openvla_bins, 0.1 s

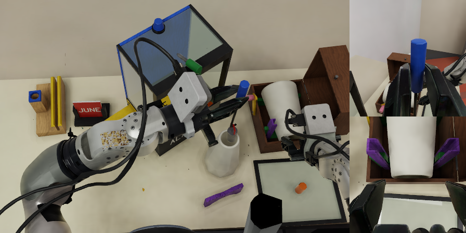R 265 47 860, -9 -17 98, 99 -12 7, 66. L 101 -34 636, 91 -36 19, 41 82 -40, 14. Camera 875, 1 -44 -90

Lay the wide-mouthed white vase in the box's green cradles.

128 128 126 128 128 128 203 128 128 128 128 128 128 0
